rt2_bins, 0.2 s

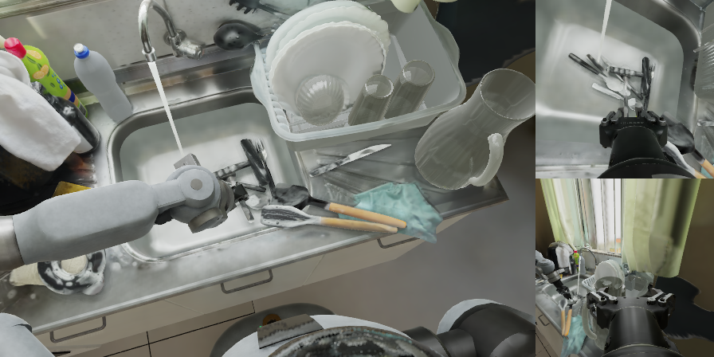R 304 -578 453, 83 48 -27, 51 -86 2, 102. L 396 8 81, 22 -27 -94, 22 -92 32, 29. Camera 89 24 977, 36 -10 -93, -27 -96 0

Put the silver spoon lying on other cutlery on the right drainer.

0 128 128 128 128 128 128 0 130 124 107 128 128 128 180
